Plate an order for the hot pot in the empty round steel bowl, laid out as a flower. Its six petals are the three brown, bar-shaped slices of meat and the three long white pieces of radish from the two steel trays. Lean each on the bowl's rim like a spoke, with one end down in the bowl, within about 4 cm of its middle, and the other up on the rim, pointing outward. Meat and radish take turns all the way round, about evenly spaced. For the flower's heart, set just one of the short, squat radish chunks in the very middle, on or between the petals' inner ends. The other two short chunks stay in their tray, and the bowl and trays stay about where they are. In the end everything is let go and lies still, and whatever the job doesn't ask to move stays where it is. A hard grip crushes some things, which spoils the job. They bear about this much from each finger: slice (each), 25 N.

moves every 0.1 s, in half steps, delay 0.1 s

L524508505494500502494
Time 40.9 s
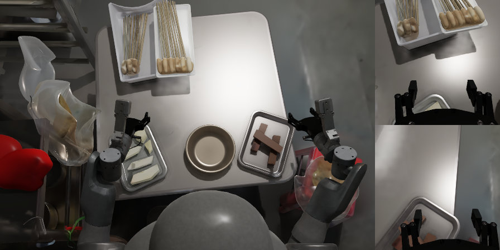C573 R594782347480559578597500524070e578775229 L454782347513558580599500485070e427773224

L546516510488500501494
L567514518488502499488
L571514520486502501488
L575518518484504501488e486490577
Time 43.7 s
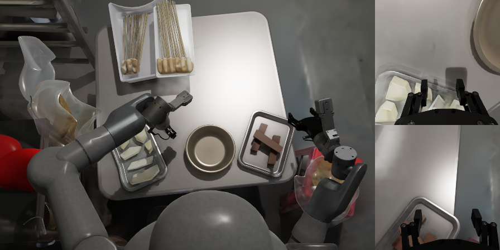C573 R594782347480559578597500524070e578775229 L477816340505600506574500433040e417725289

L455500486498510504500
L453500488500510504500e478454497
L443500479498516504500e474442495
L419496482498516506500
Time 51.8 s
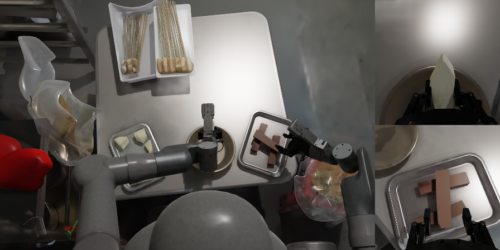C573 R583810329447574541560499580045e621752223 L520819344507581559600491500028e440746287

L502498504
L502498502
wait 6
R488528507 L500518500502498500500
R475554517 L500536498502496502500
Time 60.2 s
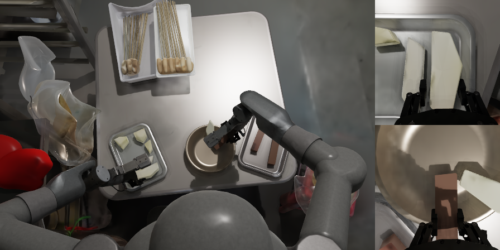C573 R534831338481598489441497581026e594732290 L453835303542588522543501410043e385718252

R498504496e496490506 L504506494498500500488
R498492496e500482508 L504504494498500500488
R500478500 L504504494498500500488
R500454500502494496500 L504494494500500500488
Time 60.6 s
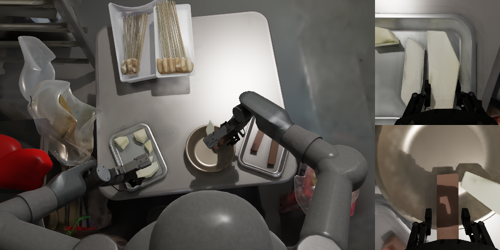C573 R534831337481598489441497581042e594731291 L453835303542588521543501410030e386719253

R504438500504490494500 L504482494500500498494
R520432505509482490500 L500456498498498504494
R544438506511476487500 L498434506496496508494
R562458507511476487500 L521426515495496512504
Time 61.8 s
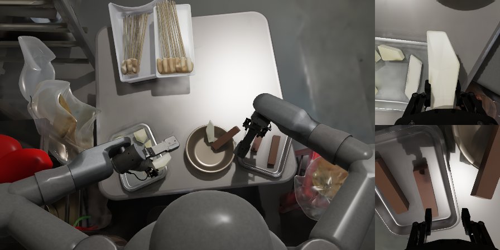C573 R558816340501600504415499553042e608714288 L467814307516598511552501415030e392720266

R538540492506486494500 L577490516491498514500e582508586
R524538491506486496500 L577494516489496515500e593488593
R521536489504486496500 L571488528493498516500
R513524489500494498500 L569492530495498516500
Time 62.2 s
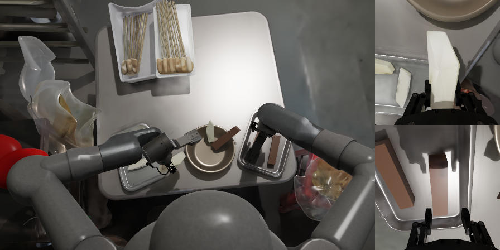C573 R567824341505599513409499541042e611716285 L483812309504600501556499417030e410722285

R505512490 L561496523495496516500e601456565
R502504494 L555496521495498512500e593450553
R502504496 L539494524497498510500
R502504496 L527496515498498506500
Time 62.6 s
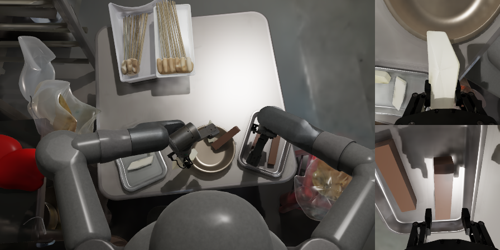C573 R568826340505599513408500540042e611716285 L495812312494600495559499419030e428716296

R502502498 L521500511498500506500e551468519
L520502507498500508500e555460517
L519496513500500508500
L518498509
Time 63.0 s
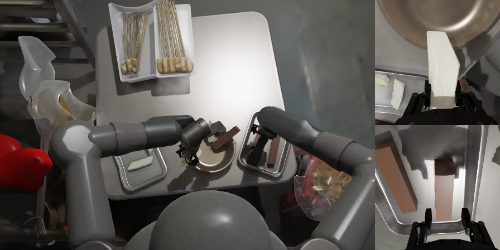C573 R568826340505599512408500540042e611716285 L499812314490599492560500420030e438711300

L514500507500498504500
L512500503498498504500e542468506
L514500507498500504500e544464506
L511496515
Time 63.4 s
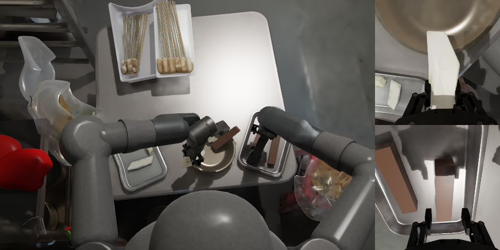C573 R568826340505599512408500540042e611716285 L502813314488599490561499421030e445708301

L508498506500500502500
hold
Le510488501
Le510488501
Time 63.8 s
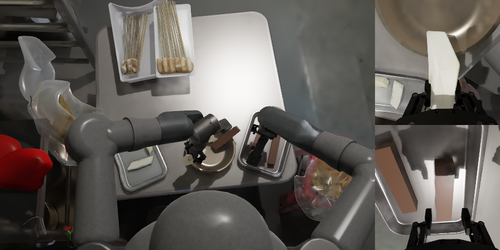C573 R568826340505599512408500540042e611716285 L503812315487599490561500421030e448706301

L502498504
hold
hold
hold
hold
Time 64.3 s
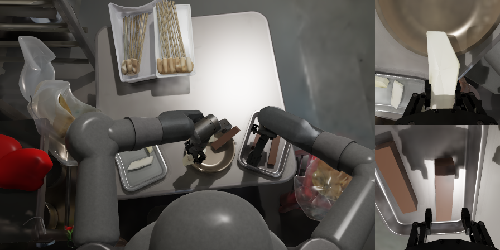C573 R568826340505599512408500540043e611716285 L503812315486599490561500421030e449705301

hold
hold
hold
R502526500 L498518500
R506552502 L494536502500504500500
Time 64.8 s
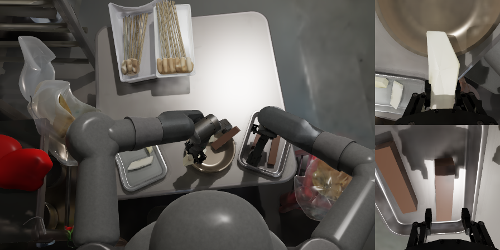C573 R568826340505599512408500540043e611716285 L503812315486599490561500421030e449705301

R502558496 L494552492
R498550494 L499554486
R496538496 L501544486
R498530496 L501536486
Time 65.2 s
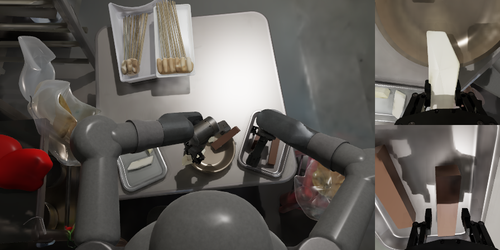C573 R569836341505599513409499541043e608721286 L502821317486599491559501419030e450711301

R496520496500498500494 L501526490e510508499
R496514496500498500494 L501518490e510502501
R496508498500500500488 L498508496500502500521
R496504498500500500488 L498502500500500500521
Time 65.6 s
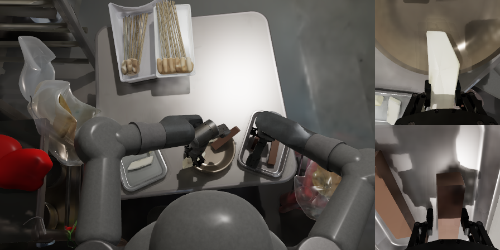C573 R569839340505599513408499540037e607723286 L503825315487599490559500419032e452713301

R496504498500500500488 L498502498500500500516
R496504498500498500488
R496492498500498500488 L498490498
R496480498498500500488 L498480500
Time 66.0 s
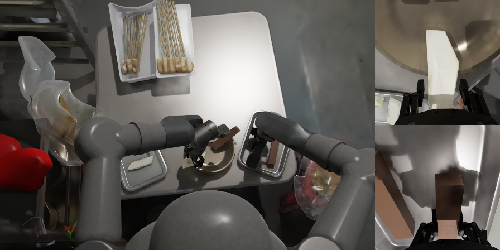C573 R569839340505599513408499540023e607723286 L503825315487599491559500419050e451713301

R498454500496496502489 L500454504
R498432504496494502489 L500434504502502496500
R492416504492488506494e525468489 L488420507506508492500
R482410497486482507494e520470491 L470416504509510490500
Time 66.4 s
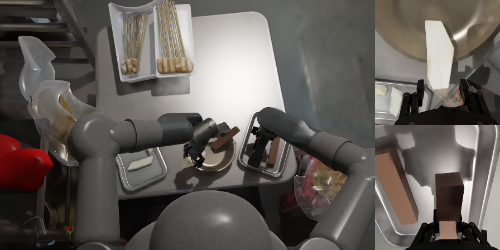C573 R569830339504600508407501536021e610718286 L502816314488599491558500418050e448706301

R470422490486484507494 L452436504507510490494e433432486
R459438486488486505504 L440456501504508492494e431442480
R457448482490486503500 L432468502506506494493
R447458477490484503500 L432482498504506492500
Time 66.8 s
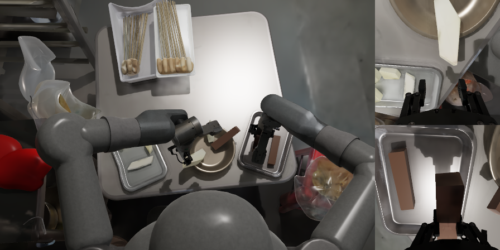C573 R563817335500600497403501526021e611714286 L492804315493600496551500414044e434695298

R439466471490484505500 L428492496502506492500e426480468
R438472469490486505500 L428498494502504494500e434478467
R440480469488486503500 L428506498504504494500
R436488467488484501500e456482530 L430516494504506492500
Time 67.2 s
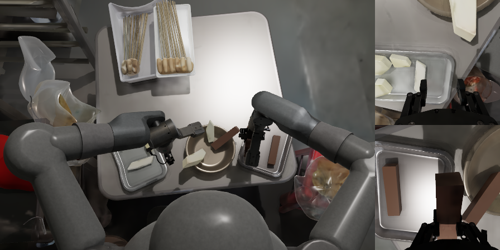C573 R552811328498599488401500516021e607711289 L478803315498600500547501412042e420692292

R438492469488484501500e452480530 L432518492502506492500
R444498469488484499500 L434526493502504492500
R444504467488486499500 L436534495502504494500
R442508463488486501500 L438538491500506494500e444534457
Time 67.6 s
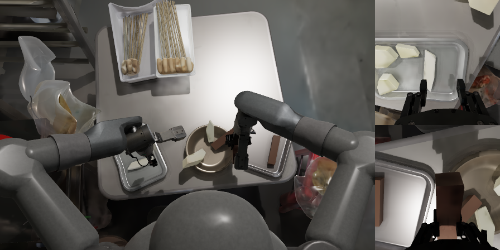C573 R540810321499598479400500506021e598710294 L465808314503600503542501409042e408693284

R444516465488486501500e441496525 L446542493502506494500e446546457
R450520469488488499500e437494523 L457550488498502492500
R461518478492488498500 L469546486498502494500
R467514482494490500500 L470538490500502496500e475536475
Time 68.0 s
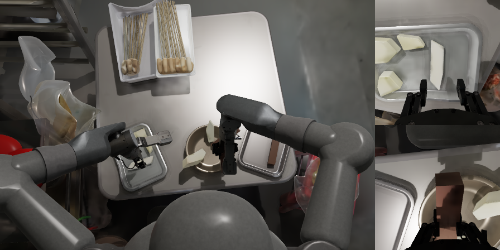C573 R529813314500595470400499497020e588710298 L455815314508600505538502407042e399699278

R479510485494494500500 L481526489e475538473
R485512489494496498500e466490508 L487524487496500496500
R486514491494496498500e461488510 L492524492
R490510495498494498500 L490522493500502498500
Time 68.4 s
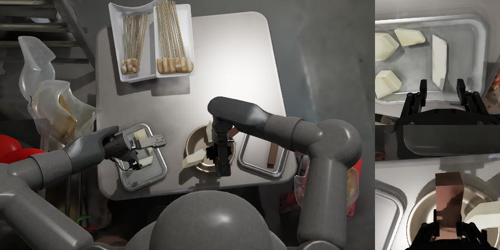C573 R525815311501594466400499494020e582711300 L452820314510599505536501407042e396703274

R490508497498496500500 L492520492e487528481
R490508495498496500500 L492518492e485532479
R490508493496496500500 L497518490496500496500
R492508494e478498503 L494516492
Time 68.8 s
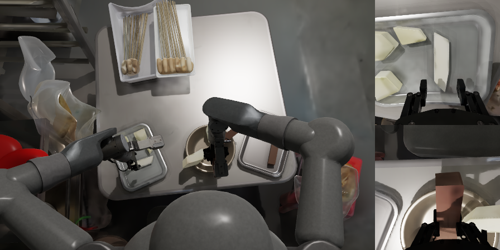C573 R523817310503593464400500490020e577711301 L450823314511599506535501406042e394708272

R492510494498496500500e478496503 L492516494
R496504498 L494512492
L498508492e495512490
L500506494e495512490
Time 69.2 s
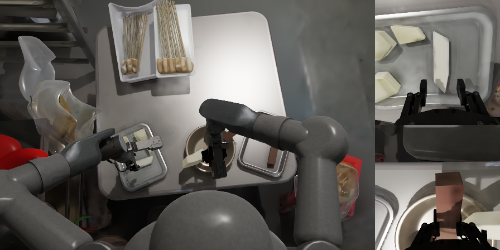C573 R522819309504593462401499488020e574711301 L449825314512599505534501406042e394709272

L500506492
L500504494
L500502496
L500502496
L500502496
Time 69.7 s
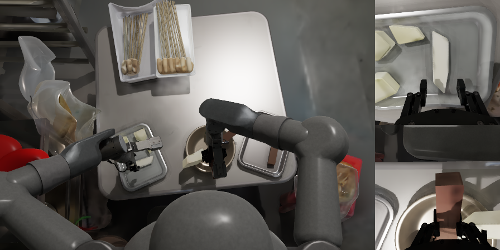C573 R521818309504593463401499488020e574711301 L449825313512599505534500406042e394710271

hold
hold
hold
R500522502 L508530502
R498544502 L516558507
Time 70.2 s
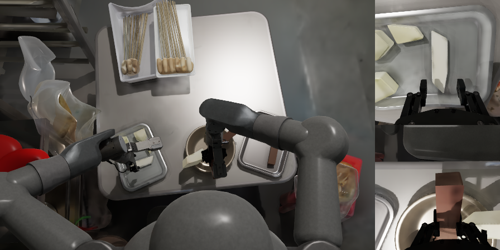C573 R521818309504593463401499488020e574711301 L449826313512599505535500406042e394710271

R500536494 L512546501
R498536492 L510532499
R500544498 L510532505
R500542494 L510530503
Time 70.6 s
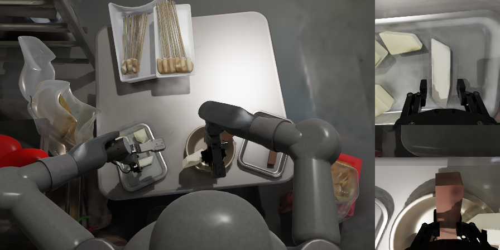C573 R521826310504593463401499488020e572717300 L451835314512599505535500406042e397715275

R500532494e498538492 L506524500
R498520496e502530492 L504514502502500498494
R496514492 L504510502502500498494e500512496
R500508496500500500522 L502506502502500500488
